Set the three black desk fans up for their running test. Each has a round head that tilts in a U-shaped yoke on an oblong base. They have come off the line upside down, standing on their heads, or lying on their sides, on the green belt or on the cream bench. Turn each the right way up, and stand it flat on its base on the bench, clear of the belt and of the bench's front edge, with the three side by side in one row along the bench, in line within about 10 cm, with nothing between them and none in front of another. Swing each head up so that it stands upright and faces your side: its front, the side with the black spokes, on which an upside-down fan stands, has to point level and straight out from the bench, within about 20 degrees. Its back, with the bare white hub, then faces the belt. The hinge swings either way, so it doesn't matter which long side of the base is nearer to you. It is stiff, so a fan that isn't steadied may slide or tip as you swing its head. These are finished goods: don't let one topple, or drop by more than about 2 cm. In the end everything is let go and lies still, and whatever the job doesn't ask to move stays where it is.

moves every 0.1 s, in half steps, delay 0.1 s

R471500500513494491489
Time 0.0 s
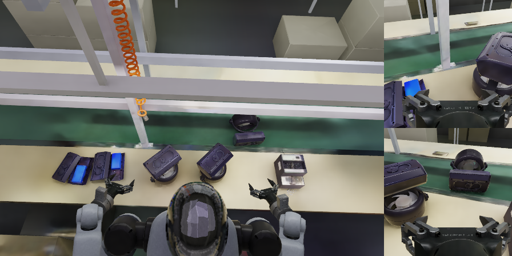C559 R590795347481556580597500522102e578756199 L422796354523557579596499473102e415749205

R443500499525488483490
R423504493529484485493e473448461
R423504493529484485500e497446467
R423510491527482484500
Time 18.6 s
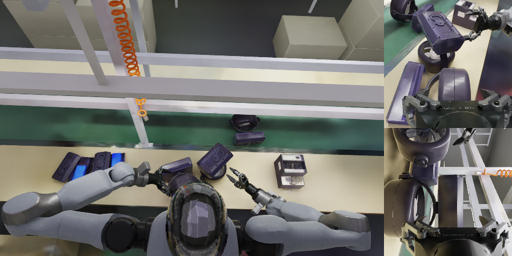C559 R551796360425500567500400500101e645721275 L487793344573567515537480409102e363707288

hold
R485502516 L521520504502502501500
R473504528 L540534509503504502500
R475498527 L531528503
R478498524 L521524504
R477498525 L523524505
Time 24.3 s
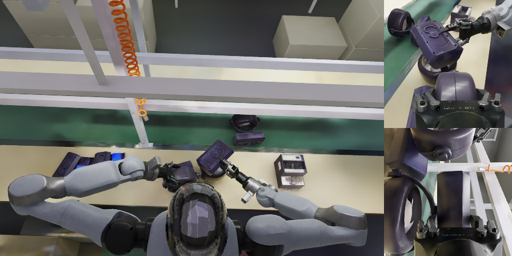C559 R539789372427506568497400504063e645721277 L498783349571568518532492406078e366699300

R500478529476508478490 L477476525522510507490
R496470536475508477490 L466482535525512506490
R490478534476506478490 L462492540526512505490
R492494528475506477490 L460502543527510506490
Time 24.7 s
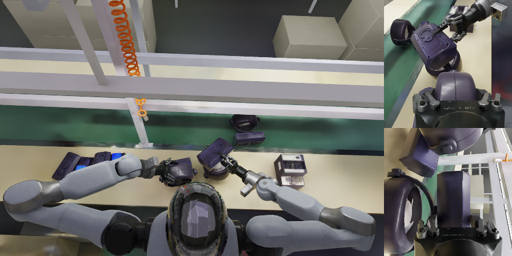C559 R539788378434531569480405525063e646717276 L492780354570567523523510403078e364701294

R494496525475508477490 L461506539527510506490
R488498518474506478490 L463506535528510504490
R484500514473506480490 L461506534527508503490
R486504510471508482490 L462506533527506503490
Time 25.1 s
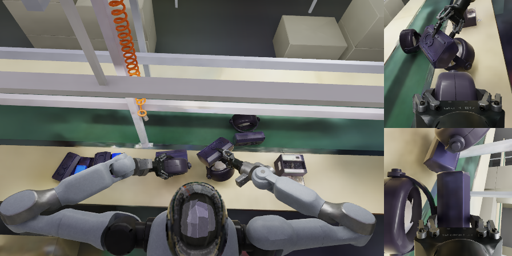C559 R539790382445553564469415543063e645717280 L486781360570564530514528405078e363705287

R487506506470508480490 L462504533529504502490
R487510499470506480490 L461504527528504501490
R488512497471506482490e479524570 L459504523527504503490
R492518497469508482490e474524574 L461500523504502500490
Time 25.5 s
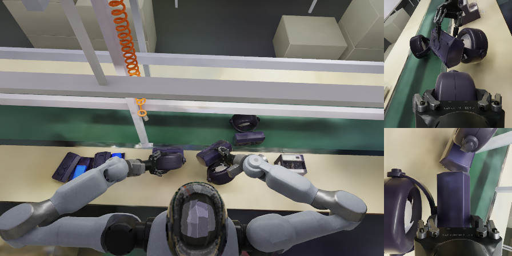C559 R537793381459576551460435565063e641720294 L478781366571558540508551414078e362710278

R492522495468508484490 L466496523482502498490
R492522495469508482490 L467490529477504499490
R496522500468508479490 L466490535478502500490
R496526500467508481490 L467494529478500500490
